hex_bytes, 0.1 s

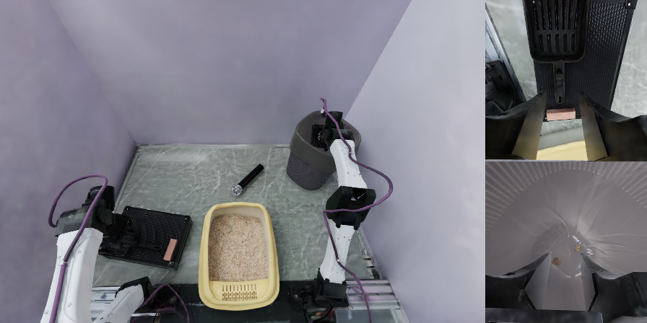R 373 653 645, 11 68 73, 99 -2 -13, 43. L -387 672 213, -39 91 15, 15 -10 98, 45. Camera 858, 2 78 63, 100 -3 0

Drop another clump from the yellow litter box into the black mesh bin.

80080080080080080081A8008008008008008007B0
